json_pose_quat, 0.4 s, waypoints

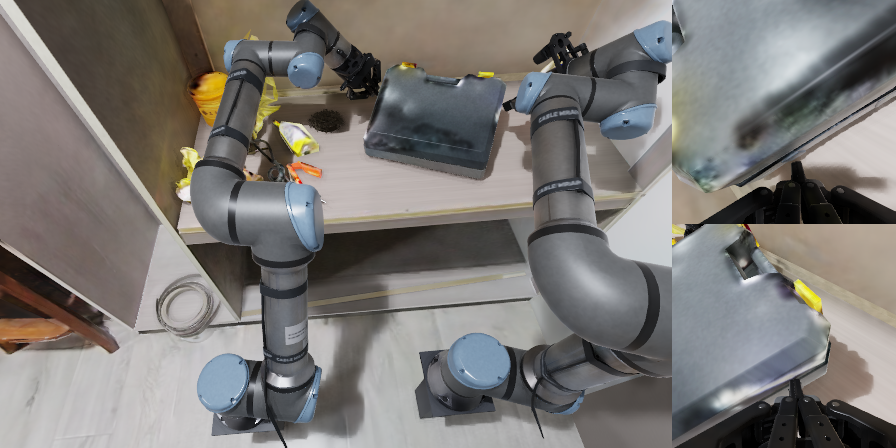R 541 -446 126, 51 40 -76, 64 -77 3, 0. L 692 -144 74, 6 -64 -77, -43 68 -59, 0. Camera -184 24 708, 57 -2 -82, -7 -100 -3
{"right": {"position": [0.541, -0.446, 0.126], "rotation": [0.105, -0.881, -0.325, -0.328], "gripper": 0.000}, "left": {"position": [0.692, -0.144, 0.074], "rotation": [0.049, 0.218, -0.915, 0.336], "gripper": 0.000}}

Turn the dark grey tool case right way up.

{"right": {"position": [0.558, -0.440, 0.143], "rotation": [0.108, -0.869, -0.349, -0.335]}, "left": {"position": [0.696, -0.143, 0.095], "rotation": [0.035, 0.227, -0.908, 0.351]}}
